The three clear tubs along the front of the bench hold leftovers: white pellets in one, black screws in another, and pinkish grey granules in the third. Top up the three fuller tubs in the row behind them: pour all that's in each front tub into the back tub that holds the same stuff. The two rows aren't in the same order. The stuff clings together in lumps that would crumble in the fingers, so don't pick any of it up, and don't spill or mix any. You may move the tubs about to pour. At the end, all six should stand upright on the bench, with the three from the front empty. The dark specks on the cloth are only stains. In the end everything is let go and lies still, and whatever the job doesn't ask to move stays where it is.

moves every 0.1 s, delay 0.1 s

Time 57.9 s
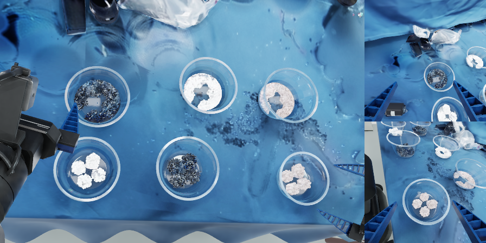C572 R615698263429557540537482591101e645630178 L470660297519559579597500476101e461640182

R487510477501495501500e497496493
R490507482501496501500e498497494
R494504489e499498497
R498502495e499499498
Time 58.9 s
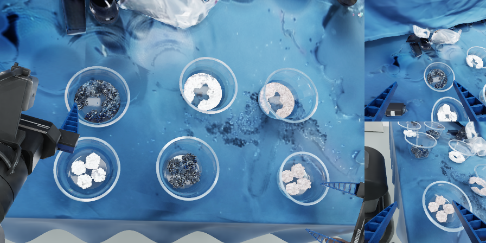C572 R610702254425555536531480593094e644629175 L470660297519559579597500476101e461640182

R488517508500500500460
R489515508500500500472
R491513507500500501484
R495507504501499501495
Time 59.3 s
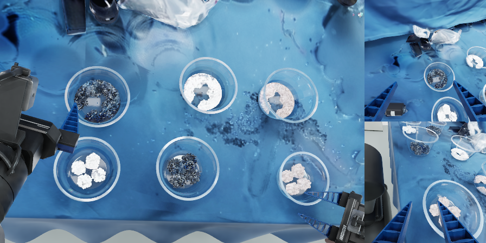C572 R606709256425555536531481593043e642633178 L470660297519559579597500476101e461640182

R495506504
R495507504
R495507504
R496505503
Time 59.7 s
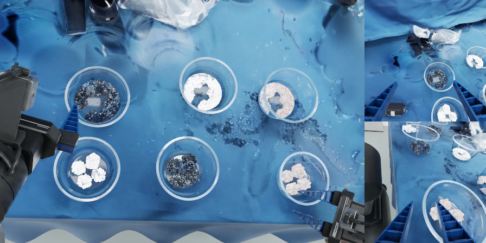C572 R604711258424554536530480593041e641635180 L470660297519559579597500476101e461640182

R496504503
R497504503
R497505503
R497505503
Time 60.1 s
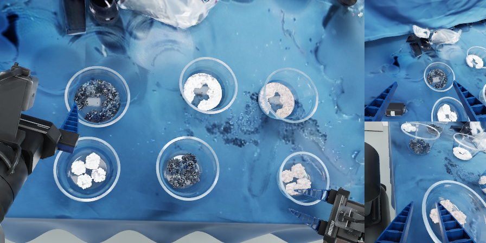C572 R603713258424554536530480593041e640636181 L470660297519559579597500476101e461640182

R498503502
R499501501500500500460
R500501501500500500460
R500501501500500499475
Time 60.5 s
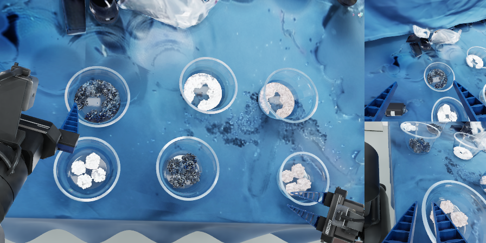C572 R602714259424554536530480593017e640637182 L470660297519559579597500476101e461640182

R500501501500500499493
R500501500500500500493
R500501499499500500494
hold
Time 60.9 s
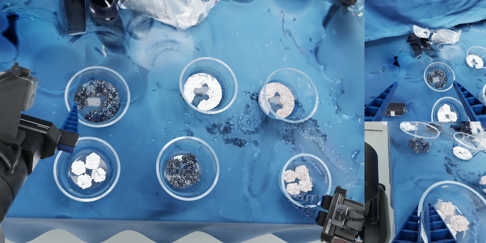C572 R602714259424554536530480593007e640637182 L470660297519559579597500476101e461640182

R499486499
R499472499
R499455501498502501494
R499445502496503501494
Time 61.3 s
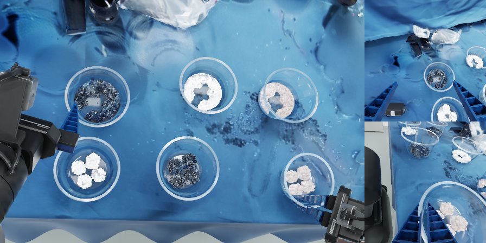C572 R601707259424555535531482593007e642634179 L470660297519559579597500476101e461640182

R494449505491505503494
R489457509487508505494
R492475507493504503494
R497490503
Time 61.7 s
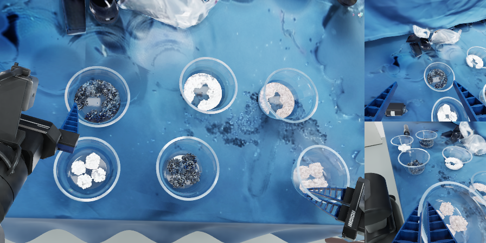C572 R599689261424556534540497592007e647626175 L470660297519559579597500476101e461640182

R500498501
R500498501
R500498501
R500498501
R500498501
hold
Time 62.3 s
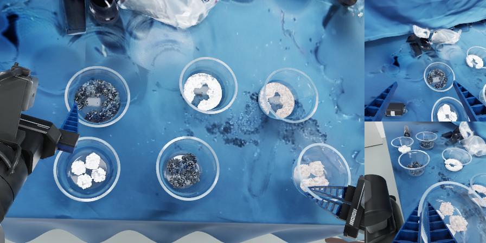C572 R598688262424556534540498592007e648625176 L470660297519559579597500476101e461640182

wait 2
R495494506495502502494
R491489512491505503494
R486487522490504504494
R483488528488504506494
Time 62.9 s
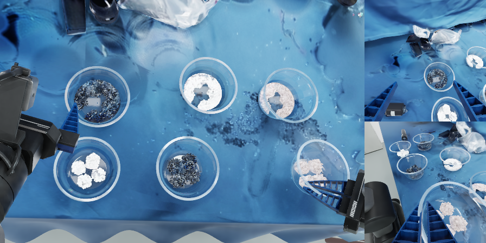C572 R596685265424556532544509589007e651626179 L470660297519559579597500476101e461640182

R487491524492503504494
R488493525492502504494
R486493529489503506494
R489493525493502505494
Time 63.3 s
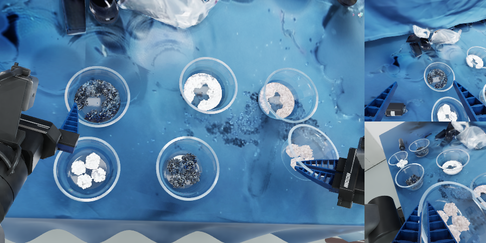C572 R590681275421555528548527584007e655629192 L470660297519559579597500476101e461640182

R488494525494502505494
R486494529491503506494
R489494526493502505494
R490495527493504506494
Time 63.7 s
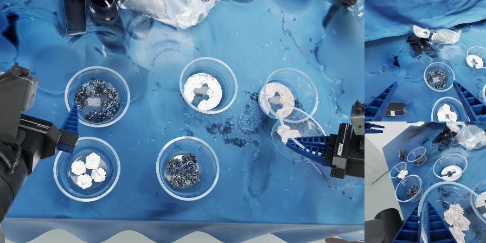C572 R586678286418551525549541578007e656633205 L470660297519559579597500476101e461640182

R488495531490506508494
R489494526493505506494
R491495523494505506494
R491496525491506508494
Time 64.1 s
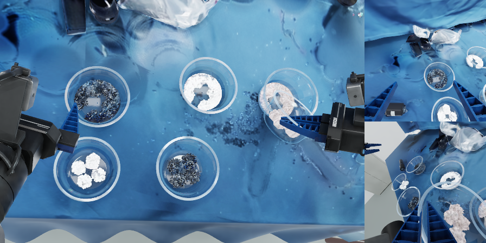C572 R582676296415547525549554568007e654636215 L470660297519559579597500476101e461640182

R494495527489508511494
R496495527489509512494
R501498521488509512494
R504498517488509513494
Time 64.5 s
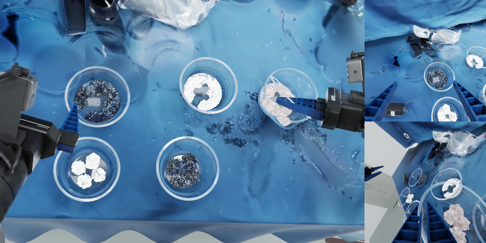C572 R580675306412537528547571552007e650639222 L470660297519559579597500476101e461640182

R508501515489510513494
R509503515490510513494
R510504514490510514494
R511504514490510515494
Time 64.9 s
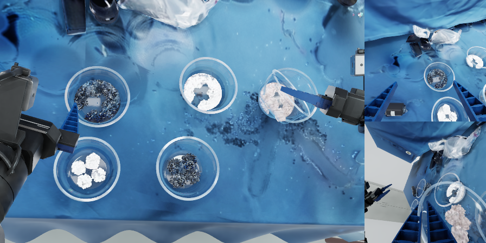C572 R583675312410525536537586534007e646642224 L470660297519559579597500476101e461640182

R512505513490509515494
R513505512491509515494
R514503512492510515494
R515503511492510515494
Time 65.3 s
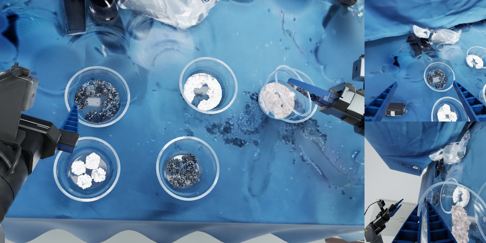C572 R589676317412510546520596518007e641645226 L470660297519559579597500476101e461640182

R516502510493510516494
R516501509493510516494
R509501505496505509494
R508501503497504508494
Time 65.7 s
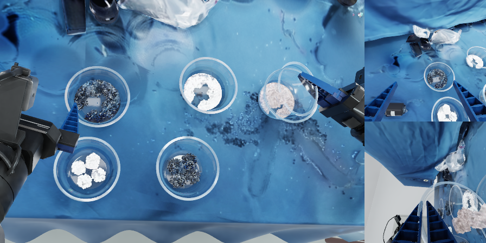C572 R595677321418497556501600507007e637647228 L470660297519559579597500476101e461640182

R510500504497506510494
R510502503497506510494
R505501502498504506494
R504501502498503505494
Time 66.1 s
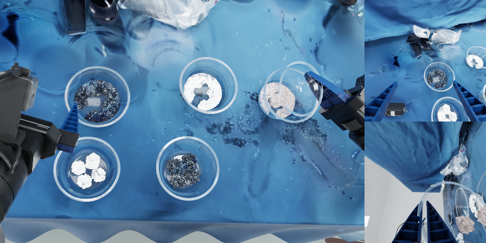C572 R599677322423489562489599504007e635648229 L470660297519559579597500476101e461640182

R505502501499503506494e502498503
R505503501498503505494e502498504
R503505499497501503494
R504503500499502504494
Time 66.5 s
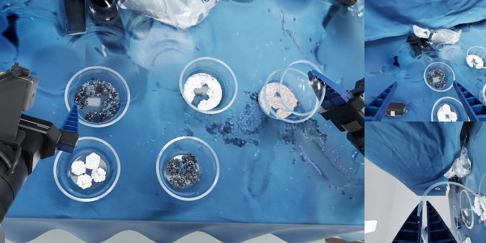C572 R601677322426484566481598503007e635647230 L470660297519559579597500476101e461640182

R504503501499503505494
R502501502499502504494
hold
hold
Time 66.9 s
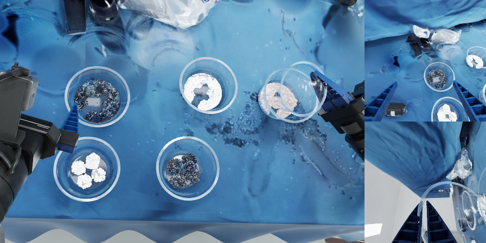C572 R603677323429481568476597502007e634648231 L470660297519559579597500476101e461640182

hold
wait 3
R500498498501498495494
R500496496502496491494
R501493489503493487494
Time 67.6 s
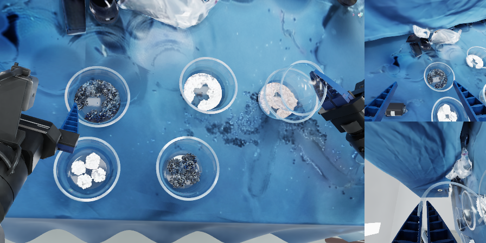C572 R602676323427483566480598503007e635647230 L470660297519559579597500476101e461640182

R500492485504491484494
R500492480506490483494
R499495477506490483494
R500499476506491483494
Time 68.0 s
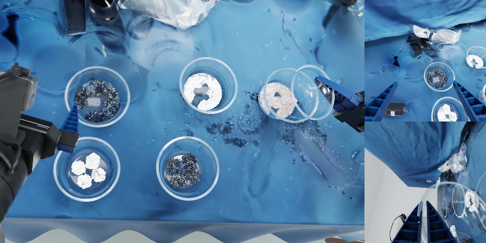C572 R602673317417496556501600509007e643644224 L470660297519559579597500476101e461640182

R500502475507491484494e523484486
R501504475507490484494e522483488
R501505475507490484494
R501503476508491484494
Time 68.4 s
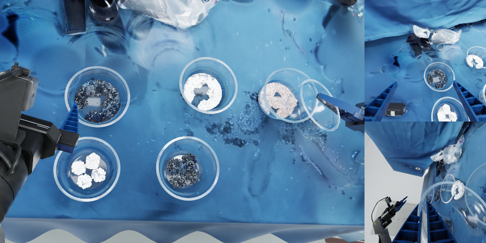C572 R602673307411511544522595521007e652638218 L470660297519559579597500476101e461640182

R501503476508491485494
R502502477509491485494
R502502477510491485494
R501503477510491485494
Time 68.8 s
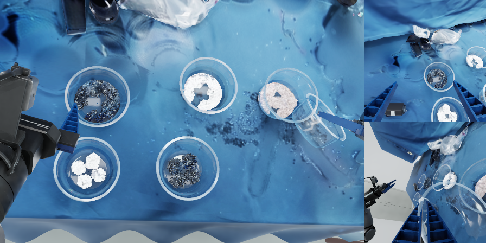C572 R602674298410526535539584537007e657633213 L470660297519559579597500476101e461640182

R501503477510492486494
R502503477511492486494
R502505477512492486494e510483480
R501506477512493487494
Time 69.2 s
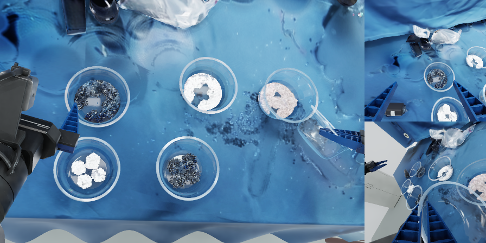C572 R602675289413539530549567555007e660628206 L470660297519559579597500476101e461640182

R501507476512493487494
R501507476513493488494
R501508477513493488494
R500510477513493489494
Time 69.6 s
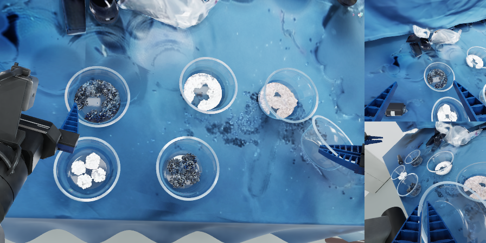C572 R602677280418550529553545572007e662623197 L470660297519559579597500476101e461640182

R500509477514492490494
R500511477514492491494
R500512478514493492494
R500513478515493493494
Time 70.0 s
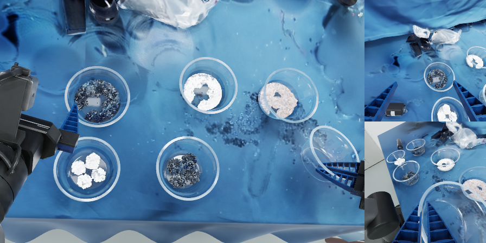C572 R602681272422555531548519586007e659621187 L470660297519559579597500476101e461640182

R500514479515492493494
R500519481513493493494
R500522483512493494494
R500529486509495496494
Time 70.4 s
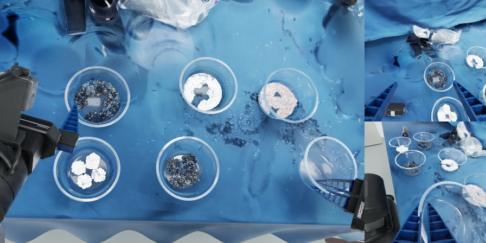C572 R602688264425556535538494592007e652623179 L470660297519559579597500476101e461640182

R500534489507496498494
R499534491507496498494
R499523495505498499494
R498519497
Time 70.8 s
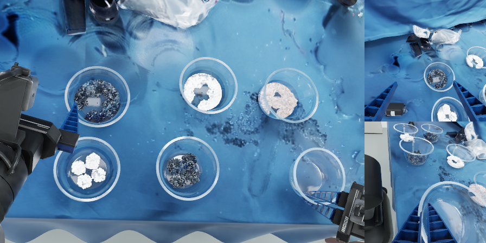C572 R602700260425555536531481593007e647628177 L470660297519559579597500476101e461640182

R499519499
R499518499
R499515499
R499512499
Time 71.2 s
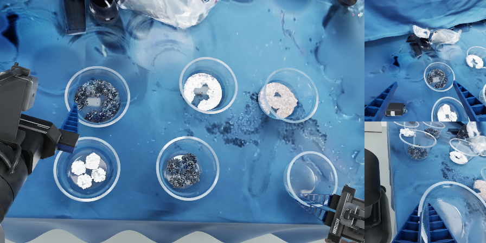C572 R602707259425554537531480593007e644632179 L470660297519559579597500476101e461640182

R499510499
R499508499
R499506499
R500506499
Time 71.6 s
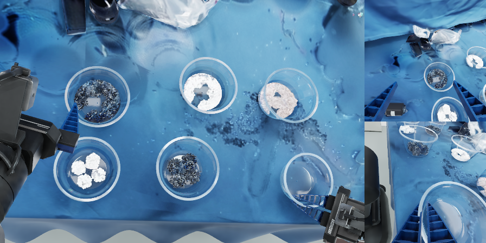C572 R602711259425554537531480593007e643634180 L470660297519559579597500476101e461640182

R500506499
R499505499
R499505499
R499504499
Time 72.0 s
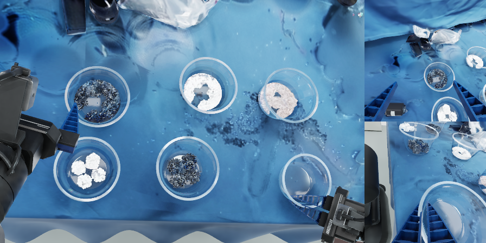C572 R602713259425555537531480593007e642635181 L470660297519559579597500476101e461640182

R499502500
hold
hold
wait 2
R500500499499500500534
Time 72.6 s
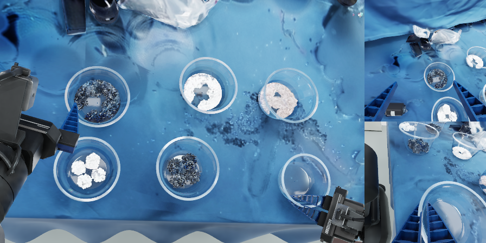C572 R602714259425554537531480593007e642635182 L470660297519559579597500476101e461640182

R501500499499500500534
R502498499500499499525
R502498499500499499506
R508489496
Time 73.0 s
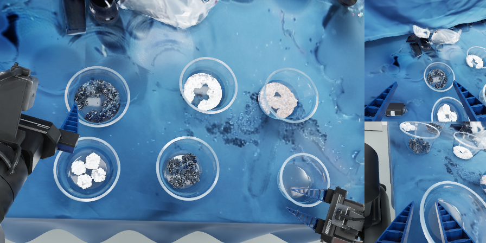C572 R602714259425555536531481593039e643634181 L470660297519559579597500476101e461640182

R514480492
R521466487
R526456484
R523455486
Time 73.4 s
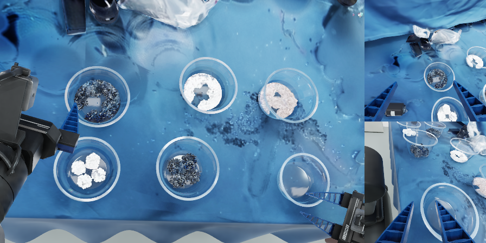C572 R608703255424554536531481593039e646628177 L470660297519559579597500476101e461640182

R517457489
R508475493
R503492496
R500499499
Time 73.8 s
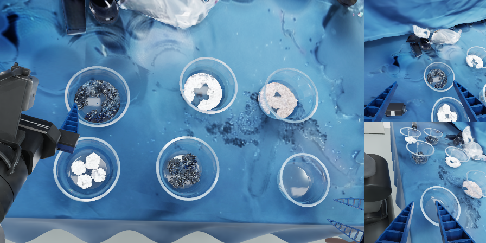C572 R613690252425555536530481593039e649619171 L470660297519559579597500476101e461640182

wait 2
L500501499e500500500
L501504498499502501500e501500499
L503508496499504501500e501499498
L505513494498505501500e502499496
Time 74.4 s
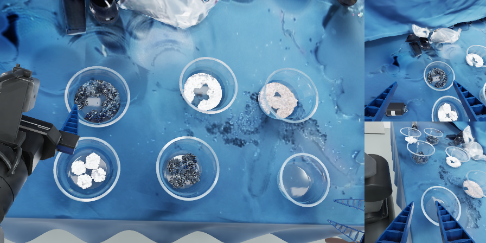C572 R613690252425555536530481593039e649619171 L470661296520559578597501474101e461640181

L506517491498507502500e503499494
L507520489498509502500e503498493
L508522487497509502500e504498493
L509523485497510502500e504498492
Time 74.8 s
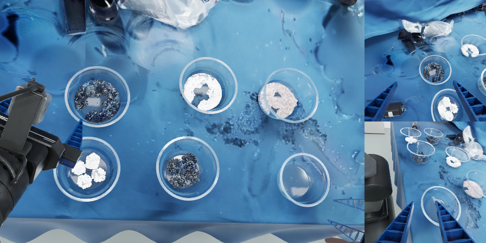C572 R613690252425555536530481593039e649619171 L473668293527562574593504463101e462640179

L511525482498511502500e505497491
L511526481499512502500e506497489
L512525480499512502500e506497490
L511524479500512501500e505496490
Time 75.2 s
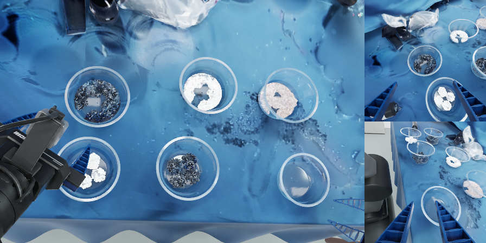C572 R613690252425555536530481593039e649619171 L477678286537564567584507447101e464639176

L512524478501512501500e506496489
L511524478502511501500e506496489
L512522478502511500500e506496490
L511520477503510500500e506496490
